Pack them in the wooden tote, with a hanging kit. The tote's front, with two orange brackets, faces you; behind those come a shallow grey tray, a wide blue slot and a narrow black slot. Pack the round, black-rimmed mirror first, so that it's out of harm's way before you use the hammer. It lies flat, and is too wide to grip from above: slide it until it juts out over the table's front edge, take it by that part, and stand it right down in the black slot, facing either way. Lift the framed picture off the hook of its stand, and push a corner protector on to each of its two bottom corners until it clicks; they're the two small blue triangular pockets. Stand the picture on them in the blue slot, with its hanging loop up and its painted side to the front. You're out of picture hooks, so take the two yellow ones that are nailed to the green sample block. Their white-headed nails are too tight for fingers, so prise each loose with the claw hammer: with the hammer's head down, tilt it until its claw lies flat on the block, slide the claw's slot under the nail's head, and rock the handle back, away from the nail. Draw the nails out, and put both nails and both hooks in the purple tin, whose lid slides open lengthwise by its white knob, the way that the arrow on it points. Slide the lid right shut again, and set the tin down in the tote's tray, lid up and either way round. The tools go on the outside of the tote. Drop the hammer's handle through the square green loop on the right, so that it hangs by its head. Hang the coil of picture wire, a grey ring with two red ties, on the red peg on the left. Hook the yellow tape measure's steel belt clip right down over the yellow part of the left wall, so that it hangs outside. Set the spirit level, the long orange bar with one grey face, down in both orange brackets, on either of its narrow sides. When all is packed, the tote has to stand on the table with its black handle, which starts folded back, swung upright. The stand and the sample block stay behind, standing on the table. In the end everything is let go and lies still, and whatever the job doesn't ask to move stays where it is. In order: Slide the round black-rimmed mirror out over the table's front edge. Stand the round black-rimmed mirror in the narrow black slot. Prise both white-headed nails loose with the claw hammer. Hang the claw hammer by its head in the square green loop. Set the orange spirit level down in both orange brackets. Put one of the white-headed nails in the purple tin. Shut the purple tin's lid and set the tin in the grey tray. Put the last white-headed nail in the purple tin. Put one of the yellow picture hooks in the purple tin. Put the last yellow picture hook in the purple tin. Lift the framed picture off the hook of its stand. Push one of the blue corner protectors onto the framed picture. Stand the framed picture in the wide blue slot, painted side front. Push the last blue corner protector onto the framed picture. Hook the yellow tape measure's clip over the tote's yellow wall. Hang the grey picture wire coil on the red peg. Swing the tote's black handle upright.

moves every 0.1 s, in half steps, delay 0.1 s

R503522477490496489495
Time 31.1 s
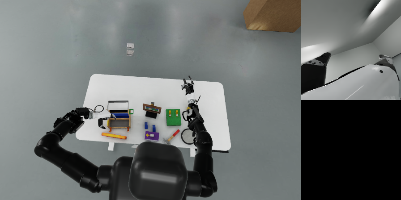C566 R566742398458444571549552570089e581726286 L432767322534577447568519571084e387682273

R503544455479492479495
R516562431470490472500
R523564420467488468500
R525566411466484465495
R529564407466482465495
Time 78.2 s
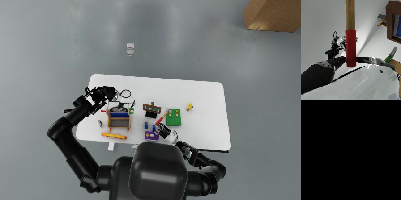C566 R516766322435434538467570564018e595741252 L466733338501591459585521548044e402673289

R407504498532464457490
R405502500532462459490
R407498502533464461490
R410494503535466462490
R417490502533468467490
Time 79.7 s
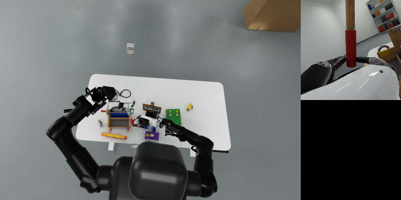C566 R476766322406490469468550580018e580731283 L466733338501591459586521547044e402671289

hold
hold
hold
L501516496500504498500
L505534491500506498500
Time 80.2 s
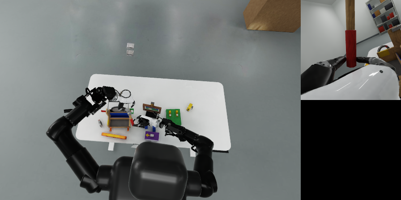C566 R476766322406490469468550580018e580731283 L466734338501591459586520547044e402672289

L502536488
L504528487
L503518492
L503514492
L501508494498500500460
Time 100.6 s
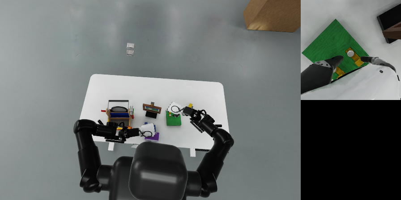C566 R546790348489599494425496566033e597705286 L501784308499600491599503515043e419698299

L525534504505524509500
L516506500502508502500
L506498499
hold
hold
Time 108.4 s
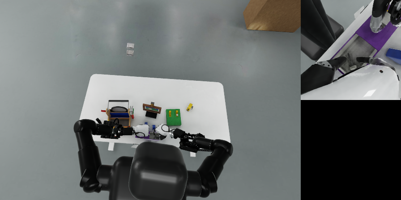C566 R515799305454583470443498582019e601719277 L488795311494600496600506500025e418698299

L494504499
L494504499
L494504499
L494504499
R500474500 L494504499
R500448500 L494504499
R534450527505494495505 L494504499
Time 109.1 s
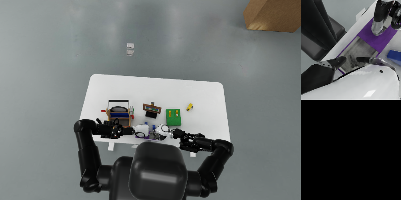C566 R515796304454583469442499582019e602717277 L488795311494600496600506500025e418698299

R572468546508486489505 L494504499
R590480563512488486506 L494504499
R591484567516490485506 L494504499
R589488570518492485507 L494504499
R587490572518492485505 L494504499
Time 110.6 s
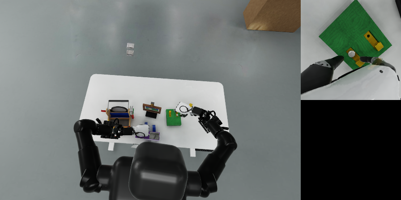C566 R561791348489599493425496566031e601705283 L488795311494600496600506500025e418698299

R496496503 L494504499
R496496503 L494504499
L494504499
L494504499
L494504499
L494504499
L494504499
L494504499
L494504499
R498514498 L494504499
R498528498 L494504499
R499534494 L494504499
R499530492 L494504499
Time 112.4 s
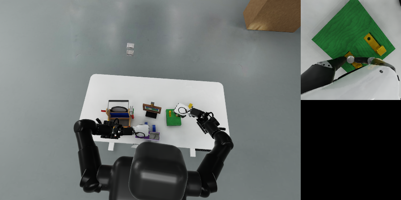C566 R559796348488599494425495566013e599709283 L488795311494600496600506500025e418698299

R504504497500500498490 L494504499
R504504497500500498490 L494504499
R504504497 L494504499
R504504497 L494504499
R504504497 L494504499
R504504497 L494504499
R504504497 L494504499
R504504497 L494504499
R504504497 L494504499
R504504497 L494504499
R504504497 L494504499
R504504497 L494504499
R504504497 L494504499
R504504497 L494504499
R504504497 L494504499
R504492497 L494504499
R504480497 L494504499
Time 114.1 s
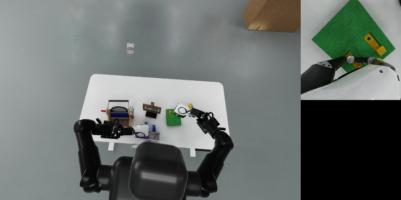C566 R559796348488599494425495566013e599709283 L488795311494600496600506500025e418698299

R504470497 L494504499
R504470497 L494504499
R504468497 L494504499
R504464499 L494504499
R481466481490508503490 L494504499
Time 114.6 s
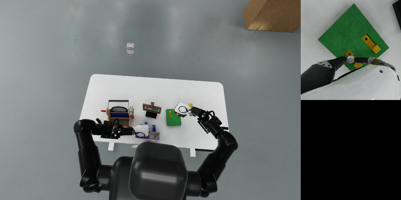C566 R559789347489599494425496566013e602704282 L488795311494600496600506500025e418698299

R455470458481514507490 L494504499
R434486437477514509490 L494504499
R427500428479516509490 L494504499
R423506418479514507490 L494504499
R425504414477514507490 L494504499
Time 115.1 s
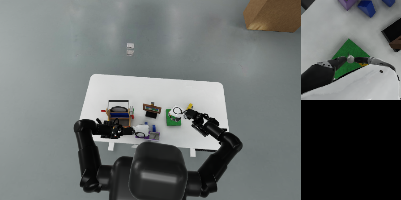C566 R544784334481596479434503575013e604701281 L488795311494600496600506500025e418698299

R425500416479512507490 L494504499
R425500416481512507490 L494504499
R425500414479512507490 L494504499
R424502412479512509490 L494504499
R439522430483510507490 L494504499
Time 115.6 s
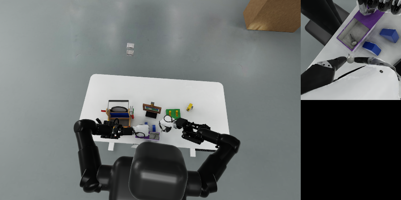C566 R525784313471589465445514582013e603705281 L488795311494600496600506500025e418698299

R456540448483510507490e477534509 L494504499
R478550473490506503490e481528507 L494504499
R496556488 L494504499
R501546494 L494504499
R501538494 L494504499
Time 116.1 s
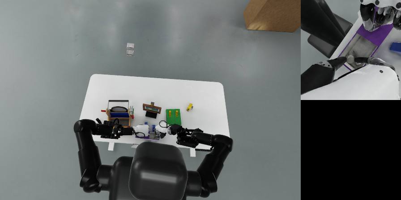C566 R517793306466585460449519584013e599712282 L488795311494600496600506500025e418698299

R499520496 L494504499
R499508496 L494504499
R500504498 L494504499
R502504498 L494504499
R502502498 L494504499
R502502498 L494504499
R502502498 L494504499
L494504499
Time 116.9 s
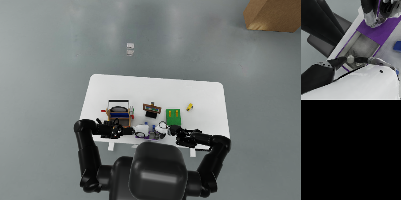C566 R517796305466585460449519584013e598714282 L488795311494600496600506500025e418698299

L494504499
L494504499
L494504499
L494504499
L494504499
R500500500500500500515 L494504499
R500500500500500500515 L494504499
R500500500500500500509 L494504499
L494504499
L494504499
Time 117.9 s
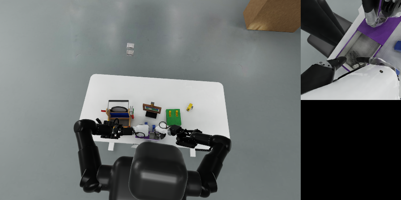C566 R517797305466585460449519584018e598714282 L488795311494600496600506500025e418698299

L494504499
L494504499
L494504499
R500474500 L494504499
R500448500 L494504499
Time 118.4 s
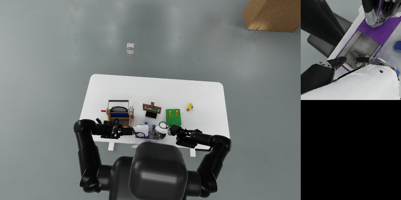C566 R517796305466585459449520583018e598714282 L488795311494600496600506500025e418698299

R518458524510480501505 L494504499
R537484543518462499505 L494504499
R559498570521462493506 L494504499
R565496587525464492506 L494504499
R563490600527468492506 L494504499
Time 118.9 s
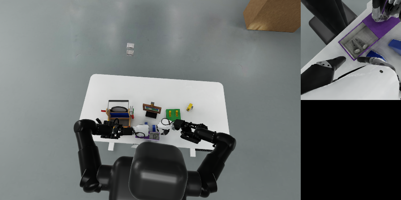C566 R525790314477590462429511569022e600707283 L488795311494600496600506500025e418698299

R557488601527470492505 L494504499
R547486602529470492505 L494504499
R545488602531470489505 L494504499
R539488599534466487505 L494504499
R532490596536462485500 L494504499
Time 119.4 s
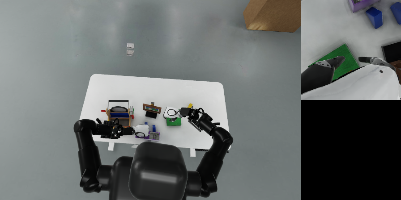C566 R541789339494598483412502547026e594703288 L488795311494600496600506500025e418698299

R522496580536464483500 L494504499
R513504563538466482500 L494504499
R504510538532468485500 L494504499
R501512522526474486500e483488511 L494504499
R498504510515486494500e489486508 L494504499
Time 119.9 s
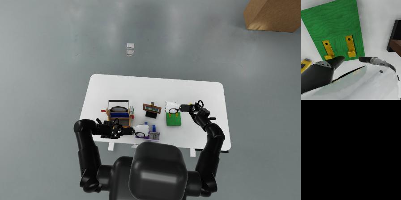C566 R547790355509598515402507518027e587704293 L488795311494600496600506500025e418698299

R495496505506496499500 L494504499
R495494505 L494504499
R498498502 L494504499
R501498504 L494504499
R498498502 L494504499
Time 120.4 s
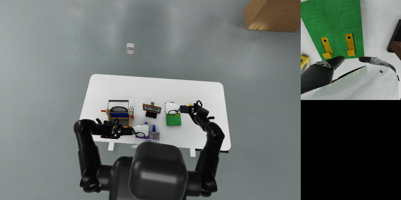C566 R546791356510597520401507515027e586702294 L488795311494600496600506500025e418698299

L494504499
L494504499
L494504499
L494504499
L494504499
L494504499
L494504499
R501512504 L494504499
R501526506 L494504499
R498532500 L494504499
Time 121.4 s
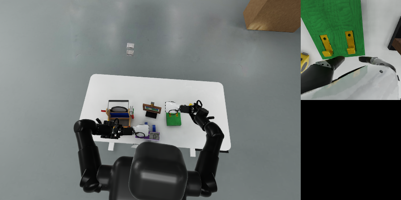C566 R547791357511597521401507515027e585703294 L488795311494600496600506500025e418698299

R495528497 L494504499
R496520499 L494504499
R495514497 L494504499
R495508497498500500470 L494504499
R495504497498500500470 L494504499
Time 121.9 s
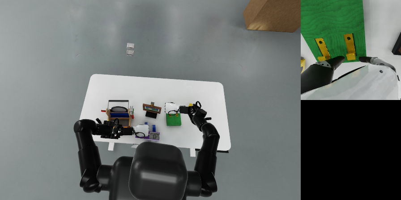C566 R547796357511597520401508515021e582708294 L488795311494600496600506500025e418698299

R498502498498500500488 L494504499
R498502498498500500488 L494504499
R498502498500500500488 L494504499
L494504499
L494504499
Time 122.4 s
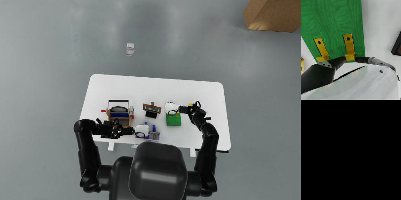C566 R546796357511597520401508515015e582708294 L488795311494600496600506500025e418698299

L494504499
L494504499
L494504499
L494504499
L494504499
L494504499
L494504499
L494504499
L494504499
L494504499
L494504499
R500490498 L494504499
R500480498 L494504499
R500470500 L494504499
R500466502 L494504499
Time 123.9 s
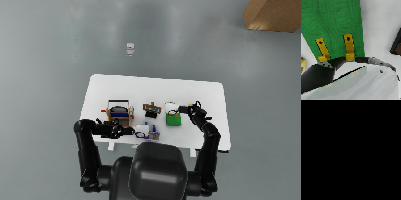C566 R546795357511597519402508515015e583706294 L488795311494600496600506500025e418698299

R501474506494510511490 L494504499
R501480510487522524490 L494504499
R503488508486526526490 L494504499
R503490506486526526490 L494504499
R503490506484530527490 L494504499
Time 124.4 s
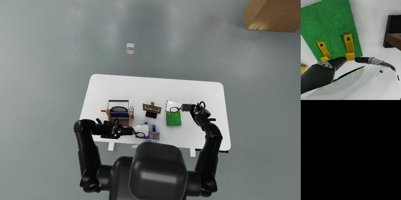C566 R546791356498600509404495528015e586707293 L488795311494600496600506500025e418698299

R505490505483532525490 L494504499
R507490505484534527490 L494504499
R507488505482538527490 L494504499
R508488503480542527490e522500487 L494504499
R505486505480544527490 L494504499
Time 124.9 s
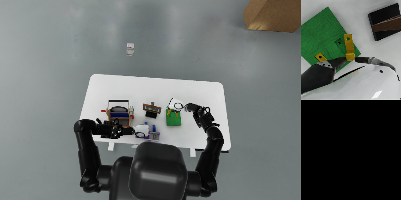C566 R545789355474596496421481559015e590711289 L488795311494600496600506500025e418698299

R510488502478546526490 L494504499
R508484503476548528490 L494504499
R510484501476550526490 L494504499
R508484501475554524490 L494504499
R508484499473554522490 L494504499
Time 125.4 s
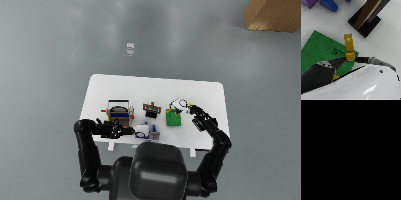C566 R545786354448585493460483590015e598710284 L488795311494600496600506500025e418698299

R508484497473554522490 L494504499
R506482497473554520490 L494504499
R505484495473554520490 L494504499
R504482497472554518490 L494504499
R503484495470554519490 L494504499
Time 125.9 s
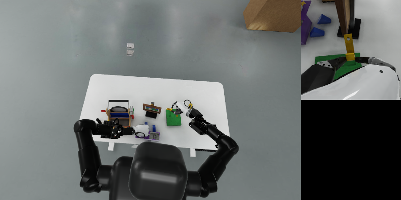C566 R545782353432573503510506599015e604710278 L488795311494600496600506500025e418698299

R501482496470554519490 L494504499
R501484494470554517490 L494504499
R499484494470554517490 L494504499
R493482493470552517490 L494504499
R491480493470552517490e480446539 L494504499
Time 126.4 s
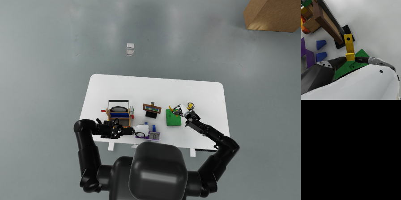C566 R544778351426565519553538575015e604709278 L488795311494600496600506500025e418698299

R491480493470552517490e473422549 L494504499
R493474497472550514490 L494504499
R490472498472548516490 L494504499
R489482492470550517490 L494504499
R489484492470550517490 L494504499
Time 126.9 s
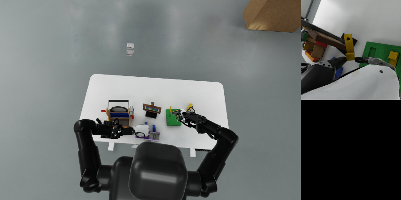C566 R542775348429561535570566527015e598695287 L488795311494600496600506500025e418698299

R486484486468548519490 L494504499
R485486484469548521490 L494504499
R484484486471548521490 L494504499
R482486485471548521490 L494504499
R479490479469546523490 L494504499
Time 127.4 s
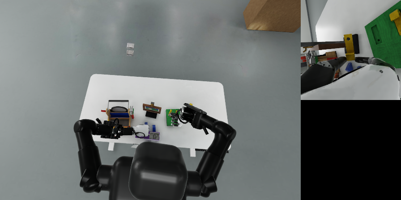C566 R538774343436560547554579472014e590685292 L488795311494600496600506500025e418698299

R478492475469546525490 L494504499
R473498470470546527490 L494504499
R471500466470546529490 L494504499
R468506458468544531490 L494504499
R467510452466544531490e517514493 L494504499
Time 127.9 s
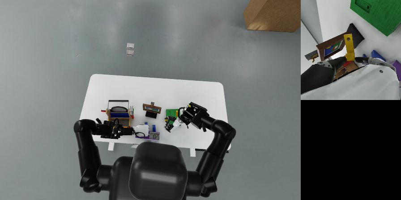C566 R532774335442560555513574434014e589683292 L488795311494600496600506500025e418698299

R458510450467544535490e515516494 L494504499
R458514448469542535490 L494504499
R453520442469542537490 L494504499
R447520439470542541490 L494504499
R447524439470540541490 L494504499
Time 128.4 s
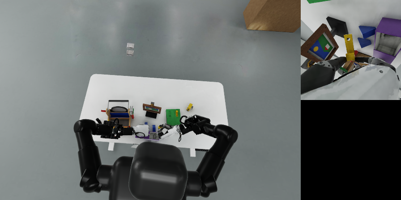C566 R521779321445557561462548421014e595691289 L488795311494600496600506500025e418698299

R447526441470540541490 L494504499
R459524454473534538490 L494504499
R471522466477528534490 L494504499
R488512488488516518490e514552470 L494504499
R495504497497504505490e513526480 L494504499
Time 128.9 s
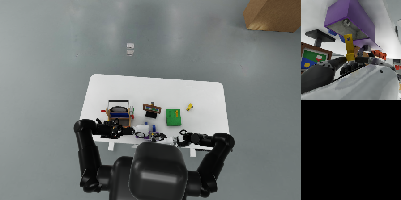C566 R512786309445553565430513430014e598708284 L488795311494600496600506500025e418698299

R503500504 L494504499
R503500504 L494504499
R501498506 L494504499
R501498506 L494504499
R501498504 L494504499
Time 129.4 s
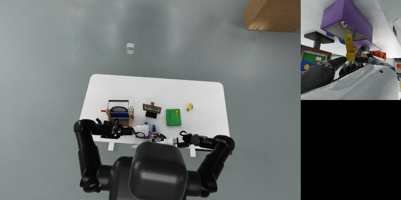C566 R512786309446553565429512431014e600711282 L488795311494600496600506500025e418698299

L494504499
L494504499
L494504499
L494504499
L494504499
L494504499
R500516500 L494504499
R498532500 L494504499
R497542494 L494504499
R497544494e495550477 L494504499
R497536494e500548472 L494504499
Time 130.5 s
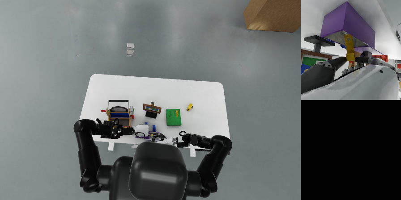C566 R512791310446553565429512431014e598715281 L488795311494600496600506500025e418698299

R499530494 L494504499
R499518492 L494504499
R497506494 L494504499
R497502494 L494504499
R499502494 L494504499
